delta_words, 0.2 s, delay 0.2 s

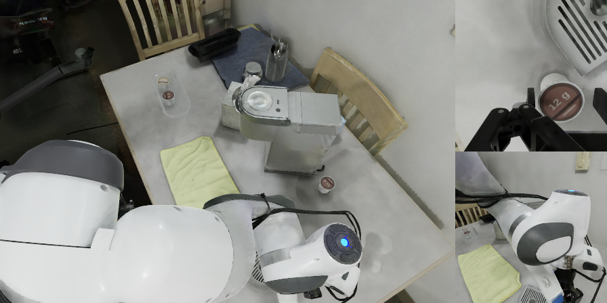R 193 843 125, -1 100 1, -18 -1 98, 66. Camera 888, 0 86 52, 100 0 0

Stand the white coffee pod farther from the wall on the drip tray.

R right 8 ccw 1 open 1
